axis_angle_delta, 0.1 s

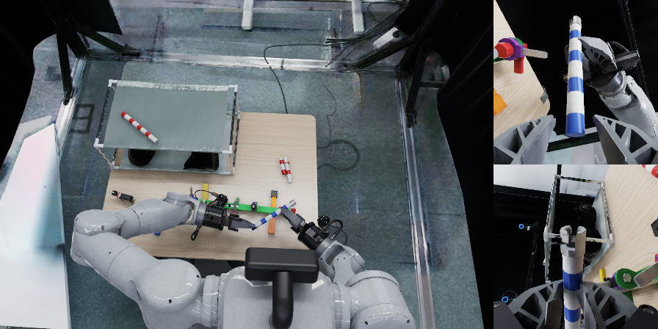R 291 -47 154, 67 72 -15, -4 -17 -98, 16. L 244 48 138, -14 -98 -16, -38 -9 92, 35. Camera -23 53 1304, 38 2 -92, 5 -100 0

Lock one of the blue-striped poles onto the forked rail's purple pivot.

right position: 0.0 0.0 0.0; rotation: 0.58 0.29 0.76 0.1; gripper: 0.1
left position: 0.0 -0.1 0.1; rotation: -0.52 -0.11 0.85 0.3; gripper: 3.2
